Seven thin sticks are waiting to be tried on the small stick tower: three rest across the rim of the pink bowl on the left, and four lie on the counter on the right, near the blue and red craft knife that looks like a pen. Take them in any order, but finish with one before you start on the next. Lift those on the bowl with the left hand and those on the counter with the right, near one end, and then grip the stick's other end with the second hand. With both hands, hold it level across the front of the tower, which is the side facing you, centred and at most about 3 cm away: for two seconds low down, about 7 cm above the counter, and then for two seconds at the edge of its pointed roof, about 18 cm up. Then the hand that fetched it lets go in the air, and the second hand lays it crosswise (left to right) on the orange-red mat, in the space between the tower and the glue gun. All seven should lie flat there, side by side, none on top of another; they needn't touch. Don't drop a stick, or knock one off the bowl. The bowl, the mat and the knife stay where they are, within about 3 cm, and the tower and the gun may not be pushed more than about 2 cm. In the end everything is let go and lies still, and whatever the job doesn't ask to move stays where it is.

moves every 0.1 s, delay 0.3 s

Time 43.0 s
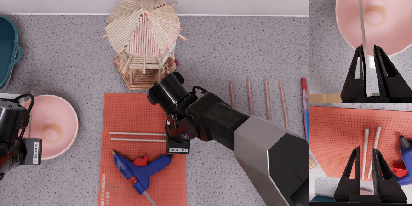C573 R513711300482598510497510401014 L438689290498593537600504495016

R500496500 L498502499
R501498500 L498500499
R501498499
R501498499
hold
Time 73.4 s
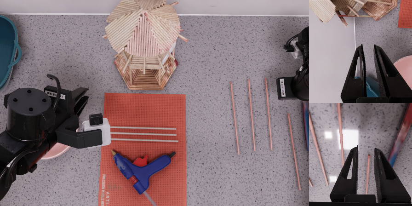C573 R583708320499600508600501502019 L470669309538560571499576435016

R502499487
R502499489
R502499491
R502500494
R501500494
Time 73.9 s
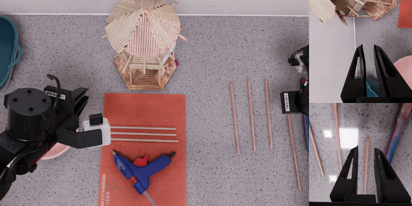C573 R584708312499600508600501502019 L470669309538560571499576435016

R501500493
R501500492
R502500493
R501500495
R501500498
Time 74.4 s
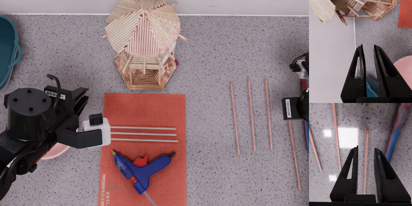C573 R584707309499600508600501502019 L470669309538560571499576435016

hold
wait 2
R501506500
R501511501
R501516500
R501517499
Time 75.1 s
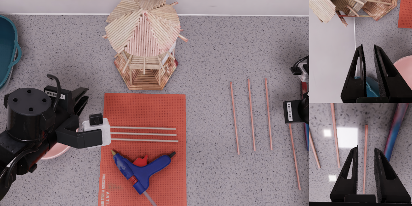C573 R585707308499600509600500502019 L470669309538560571499576435016

R501516498
R501513499
R500509499
R500508499
R500508499
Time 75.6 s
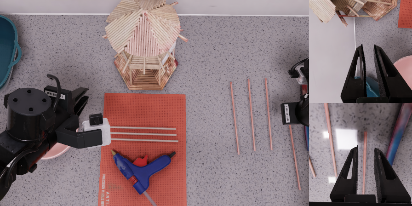C573 R585713308499600510600500502019 L470669309538560571499576435016

R500510499
R500509499
R500508499
R500505499499500500481
R500504499499500500481
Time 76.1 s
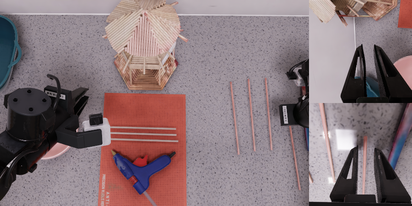C573 R586715309499600510600500502019 L470669309538560571499576435016

R499503499499500500492
R499502499
R500502499
R500502499
R500502500
